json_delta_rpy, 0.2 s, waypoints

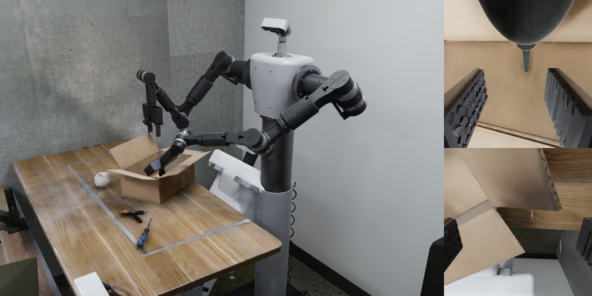R 472 -420 219, -3 0 -100, 4 -100 0, 80. L 581 -234 92, 12 -77 -63, 95 28 -16, 40. Camera 1328 1480 881, -52 -78 -34, -83 56 0

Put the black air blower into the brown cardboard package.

{"right": {"position": {"x": -2.0, "y": 2.0, "z": -1.0}}, "left": {"position": {"x": 1.4, "y": 1.8, "z": 0.7}, "rotation": {"roll": 0.1, "pitch": 0.0, "yaw": 0.1}}}
